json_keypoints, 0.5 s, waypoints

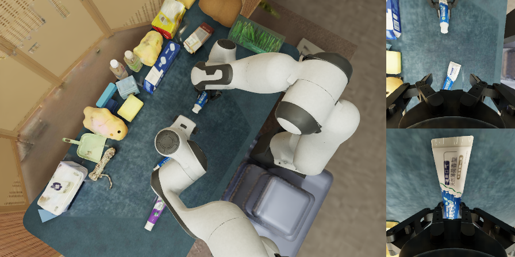R 439 -248 46, 0 43 -90, -100 -1 -1, 30. L 412 -15 199, 0 -14 -99, -100 1 0, 85. Camera 315 61 1283, 7 -13 -99, -86 -51 0
{"right": {"points": [438.5, -300.2, 153.9, 463.5, -247.8, 46.0, 413.7, -248.4, 45.7]}, "left": {"points": [412.2, 1.5, 318.1, 359.5, -14.1, 199.2, 464.4, -15.4, 199.2]}}

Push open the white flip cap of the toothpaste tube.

{"right": {"points": [448.5, -303.8, 192.0, 458.0, -245.3, 87.2, 438.0, -245.3, 87.3]}, "left": {"points": [441.4, -80.4, 283.3, 390.3, -92.9, 163.4, 495.2, -93.3, 164.6]}}
